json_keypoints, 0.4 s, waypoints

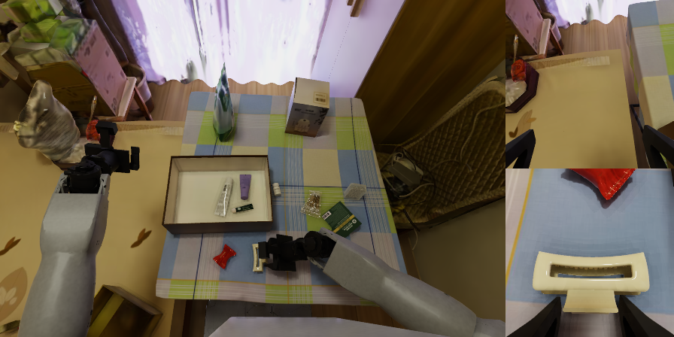R 287 -3 21, -3 61 -79, 100 4 -1, 47. L 563 443 215, 78 8 -62, -1 -99 -15, 89. Base. Head 0 62. Camera 159 61 860, 47 -2 -88, 1 -100 2
{"right": {"points": [291.5, -76.3, 115.5, 254.2, -4.6, 20.9, 320.8, -1.6, 20.3]}, "left": {"points": [469.4, 433.8, 288.7, 562.5, 389.5, 206.6, 564.0, 497.5, 222.5]}, "base": [0.0, 0.0, 0.000], "head": [0.000, 1.083]}

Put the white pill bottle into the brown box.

{"right": {"points": [300.9, -71.9, 188.2, 262.1, 2.0, 95.7, 329.6, 6.0, 95.2]}, "left": {"points": [469.3, 433.9, 288.6, 562.5, 389.9, 206.6, 564.0, 497.2, 222.5]}}
